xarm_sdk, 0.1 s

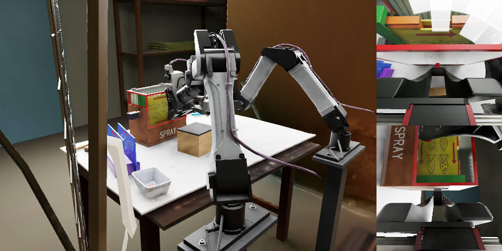R 552 -90 121, 55 83 -3, 5 0 100, 22. L 486 34 109, 84 3 -54, 2 -100 -1, 32. Camera -345 777 427, 68 -67 -31, -71 -71 -1
right.set_servo_cartesian([551.7, -89.9, 120.6, 91.9, -2.4, 146.6])
right.set_gripper_position(214)
left.set_servo_cartesian([486.0, 34.1, 109.3, -178.6, -57.3, 0.1])
left.set_gripper_position(314)

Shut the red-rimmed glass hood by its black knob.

right.set_servo_cartesian([550.8, -89.0, 118.6, 92.0, -2.9, 146.9])
right.set_gripper_position(603)
left.set_servo_cartesian([486.1, 34.5, 108.4, -178.6, -57.3, 0.1])
left.set_gripper_position(551)
